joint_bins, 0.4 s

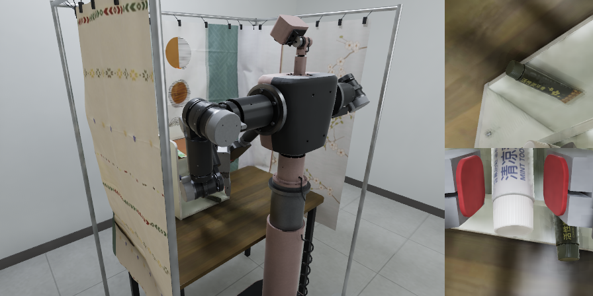R joints -42 113 22 -73 5 83 66, 438 67 191, 62 25 -75, 18 -97 -17, 41. L joints -98 -98 -76 133 -6 -125 24, 309 137 166, 25 -24 -94, 69 73 0, 106. Camera -596 848 805, 72 -60 -34, -64 -77 0

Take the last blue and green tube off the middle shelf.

133 127 129 111 132 146 129 96 89 157 169 130 100 119 21 255
